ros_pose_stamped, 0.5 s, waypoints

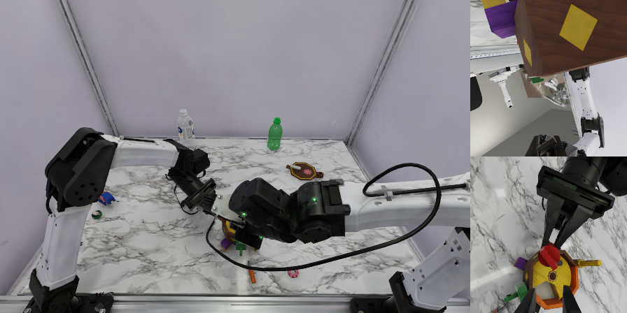R 149 -3 198, 55 48 -68, 83 -35 43, 19. L 203 36 134, -61 -73 -32, 68 -68 26, 13. Camera -174 1 659, 77 -1 -64, 0 -100 1
right_pose: {position: {x: 0.1494, y: -0.0032, z: 0.1976}, orientation: {x: -0.718, y: -0.569, z: -0.399, w: 0.017}}
right_gripper: {position: 0.0191}
left_pose: {position: {x: 0.2028, y: 0.0358, z: 0.1339}, orientation: {x: 0.776, y: 0.241, z: -0.489, w: 0.317}}
left_gripper: {position: 0.0132}

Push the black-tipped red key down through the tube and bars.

right_pose: {position: {x: 0.1620, y: 0.0069, z: 0.1835}, orientation: {x: -0.714, y: -0.572, z: -0.402, w: 0.016}}
left_gripper: {position: 0.0000}
